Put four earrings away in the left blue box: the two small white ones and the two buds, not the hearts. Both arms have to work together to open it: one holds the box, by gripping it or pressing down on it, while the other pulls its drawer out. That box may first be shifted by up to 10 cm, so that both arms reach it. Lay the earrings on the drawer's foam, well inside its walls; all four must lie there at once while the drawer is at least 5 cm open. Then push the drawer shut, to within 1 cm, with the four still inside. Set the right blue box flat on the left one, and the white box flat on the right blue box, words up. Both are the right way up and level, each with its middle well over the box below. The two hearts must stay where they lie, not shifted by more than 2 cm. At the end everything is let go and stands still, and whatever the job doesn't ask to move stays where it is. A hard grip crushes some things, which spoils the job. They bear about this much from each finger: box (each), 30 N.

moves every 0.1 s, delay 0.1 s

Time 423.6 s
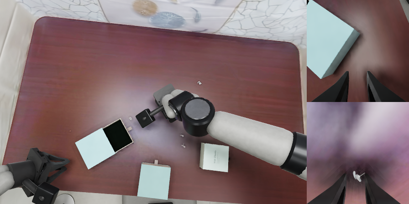C580 R519646271501600500448500585012e578547224 L442635227553585503461527412023e414529172

R500500500500500500489
hold
hold
hold
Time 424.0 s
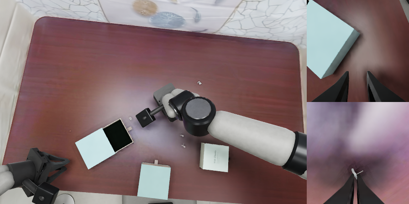C580 R519645272501600501448500585003e579546225 L442635227553585503461527412023e414529172

R497490498
R495479497
R483477492
R473481492
R479492491
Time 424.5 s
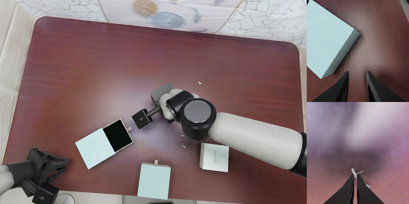C580 R516639270502600502449500586003e578545225 L442635227553585503461527412023e414529172

R472493488
R471493487
R466492484
R460491483
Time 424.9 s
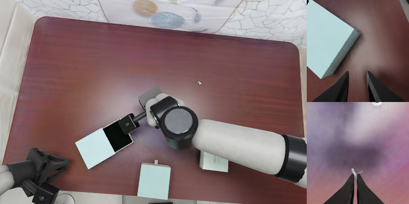C580 R505636266502600502449499586003e572545226 L442635227553585503461527412023e414529172

R461492483
R464493483
R465493484
R466493485
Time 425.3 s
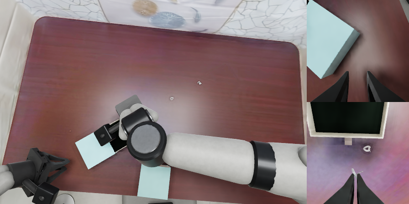C580 R491633259501600501448500586003e563546227 L442635227553585503461527412023e414529172

R468494485
R479496490
R485502493
R488507495
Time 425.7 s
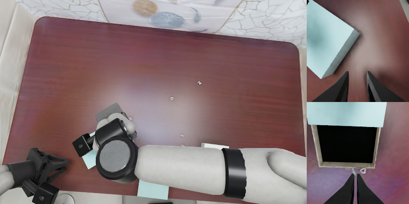C580 R482632254501600501448500585003e556547227 L442635227553585503461527412023e414529172

R488508494
R489507495
R495509498
R499510499
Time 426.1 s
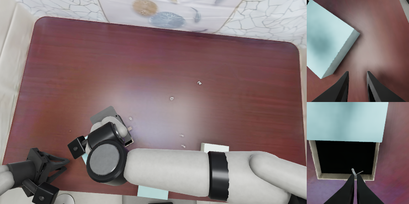C580 R479635252501600500448501586003e553549226 L442635227553585503461527412023e414529172

R499509500
R497506500
R496505500
R497505500
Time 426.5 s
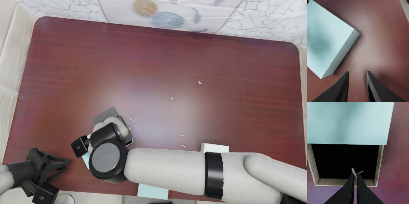C580 R479638252502600500449501586003e552551225 L442635227553585503461527412023e414529172

R497505500
R497505499
R497503499
R497501500
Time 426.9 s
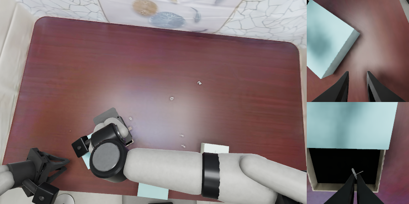C580 R479640252502600500449501586003e551552225 L442635227553585503461527412023e414529172

R498500501
R498500501
hold
hold
hold
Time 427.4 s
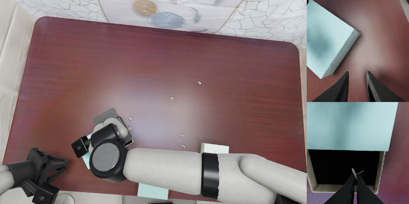C580 R479640252502600500449501586003e551552225 L442635227553585503461527412023e414529172

hold
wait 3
R500500500500500500522
R500500500500500500522
R500500500500500500517
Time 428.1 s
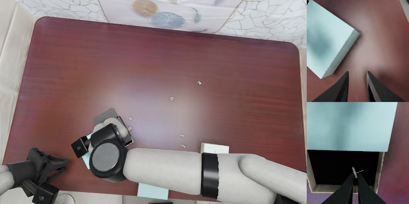C580 R478640252501600500448501586021e551552225 L442635227553585503461527412023e414529172

hold
hold
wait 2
R502488500
R505476499
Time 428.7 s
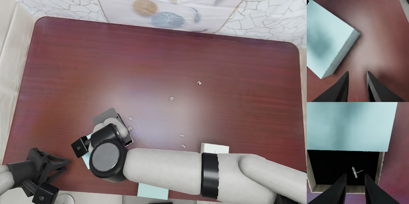C580 R478639252501600500448500585023e553551225 L442635227553585503461527412023e414529172

R519477498
R535488499
R533497502
R533501502
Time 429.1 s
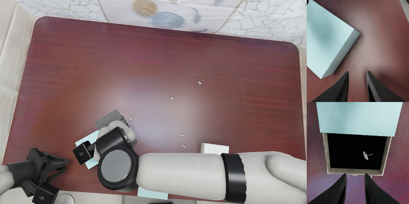C580 R486633251501600500447500585023e561548226 L442635227553585503461527412023e414529172

R533500497
R539500494
R533502500500502500500
R531501499
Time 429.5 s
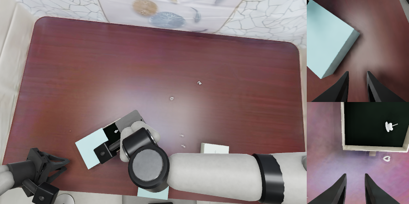C580 R499634251501600501448500586023e572546226 L442635227553585503461527412023e414529172

R532500496
R539500495
R532501499
R530500498
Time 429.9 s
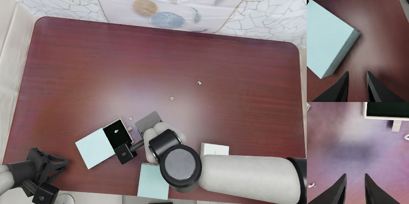C580 R511634250501600501448500586023e582543224 L442635227553585503461527412023e414529172

R530499496
R538500495499500500500
R532501498
R525500498
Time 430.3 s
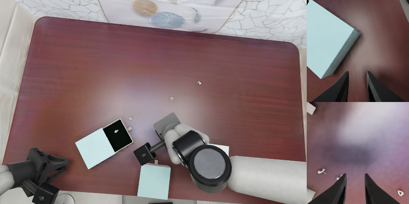C580 R523635249501600501448500585023e590540221 L442635227553585503461527412023e414529172

R519500497
R521500497
R521501498
R513499498
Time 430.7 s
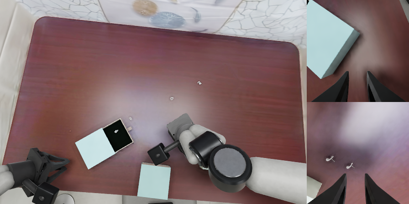C580 R529636248500600501448499585023e595538218 L442635227553585503461527412023e414529172

R507502499
R504505500
R503506500
R504506499
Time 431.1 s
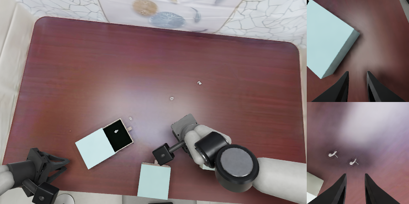C580 R531637248500600501448499585023e597537217 L442635227553585503461527412023e414529172

R502505498
R502505499
R503506500
R503505500
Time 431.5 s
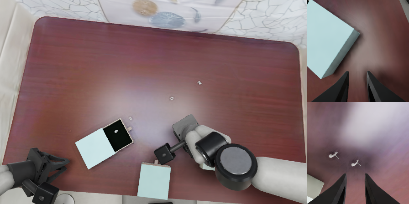C580 R532639248500600501448500585023e597538217 L442635227553585503461527412023e414529172

R502503499
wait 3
R499502500
R498503500
R497504499
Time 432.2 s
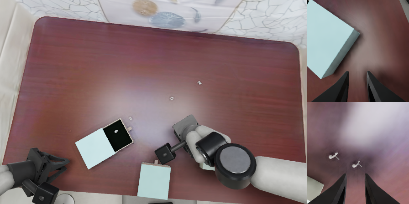C580 R532640248500600500448500585023e597539217 L442635227553585503461527412023e414529172

R497504499
R497505500
R498505500
R497504500
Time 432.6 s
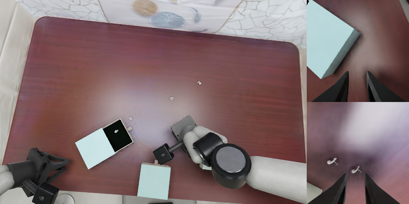C580 R531642247500600500448500585023e596541217 L442635227553585503461527412023e414529172

R498503500
R499504500
R500505501
R500506500
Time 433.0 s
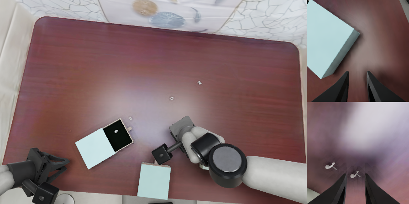C580 R530644247500600500448500585023e595542218 L442635227553585503461527412023e414529172

R499505500
R499505500
R500504500
R500503500
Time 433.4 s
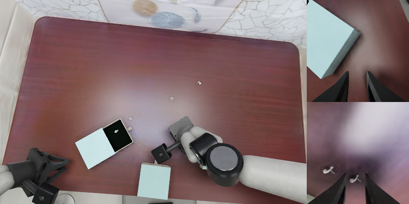C580 R530646247500600500448500585023e595544218 L442635227553585503461527412023e414529172

R500502501
R500502501
R499502500
R499502500
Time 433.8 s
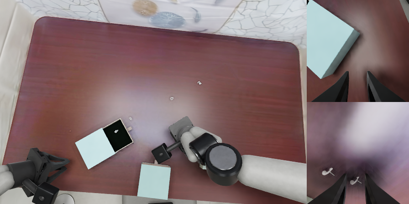C580 R530646247500600500448500585023e594544218 L442635227553585503461527412023e414529172

R500500500
hold
R500499500
R500498499
R501497499
R500498499
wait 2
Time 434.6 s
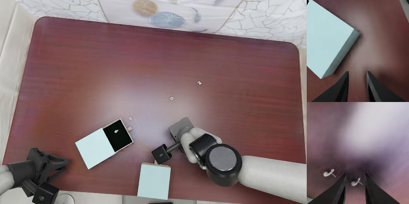C580 R530646247500600500448500585023e595544217 L442635227553585503461527412023e414529172

hold
R502498502
R504499502
R504499502
R503499502
R502499502
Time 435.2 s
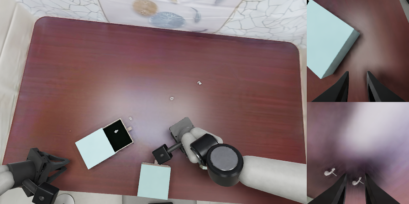C580 R531646246500600500448500585023e595544217 L442635227553585503461527412023e414529172

R502499502
R502499502
R501499502
hold
hold
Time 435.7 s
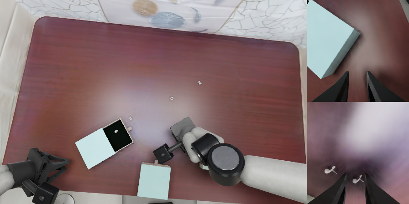C580 R532646247500600500448500585023e595544217 L442635227553585503461527412023e414529172

hold
R499500500500500500477
R499500500500500500477
R500500500500500500488
R500500500500500500488
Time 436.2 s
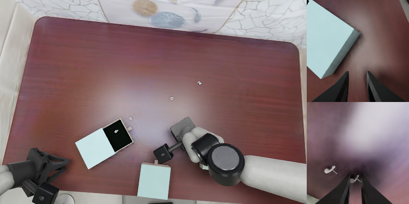C580 R532646247500600500448500585013e595543217 L442635227553585503461527412023e414529172

R500500500500500500488
R499486500500501500490
R499473500500502500490
R490469500500503500490
R484474501500505499490
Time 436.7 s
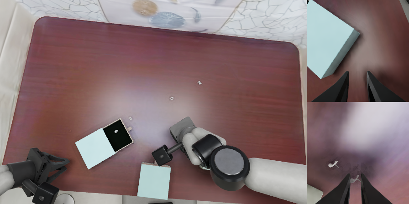C580 R530639247500600501449500586013e595541218 L442635227553585503461527412023e414529172

R472484500500505500490
R460491498500504501490
R461497497499503501490
R463500496499504500490
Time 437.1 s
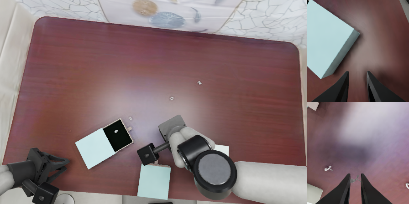C580 R518634247500600502454499589013e588542221 L442635227553585503461527412023e414529172

R463500497499505500490
R460499496499504501490
R459498495499504501490
R460499495499504500490
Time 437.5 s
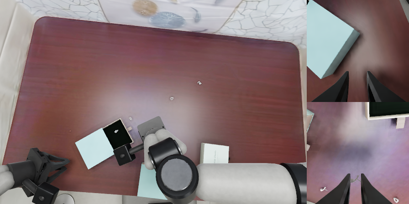C580 R504634246501600502460499591013e576547224 L442635227553585503461527412023e414529172

R460499496499504501490
R459498496499504501490
R460499496499504500490
R462498496499504501490
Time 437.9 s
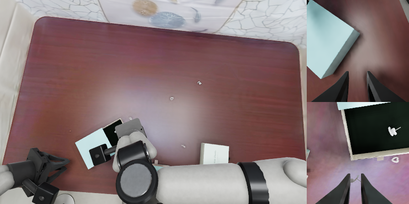C580 R490634245501600501465499594013e564551225 L442635227553585503461527412023e414529172

R475498496
R482503497499503500490
R486508499499504499490
R484508498499503500490
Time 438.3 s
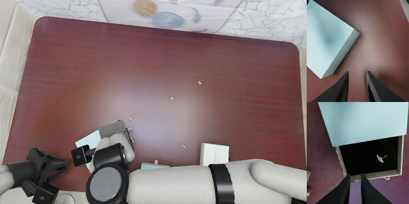C580 R482635244501600500469500595013e555553225 L442635227553585503461527412023e414529172

R487507497
R494509499
R498510500500502500490
R498508500
